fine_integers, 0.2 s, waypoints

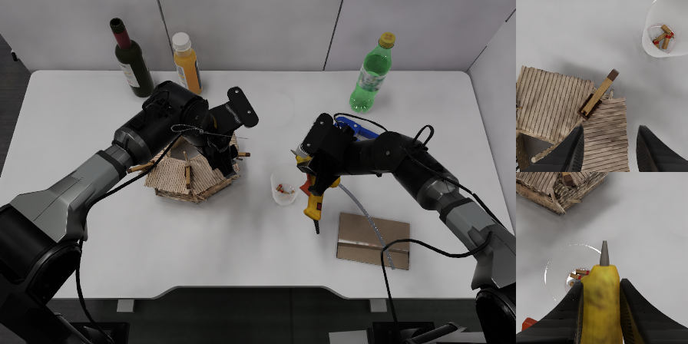R 335 -105 173, 33 52 -79, 87 -49 3, 23. L 346 56 185, 18 -21 -96, -88 -46 -6, 37. Camera -5 -8 859, 42 0 -91, 1 -100 0
33492,-10485,17323,-23391,-13852,-8280,2289,34576,5622,18536,25831,-15799,3984,3693

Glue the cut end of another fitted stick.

33490,-10483,17320,-23396,-13828,-8283,0,35177,4333,18521,23948,-18459,4192,3746
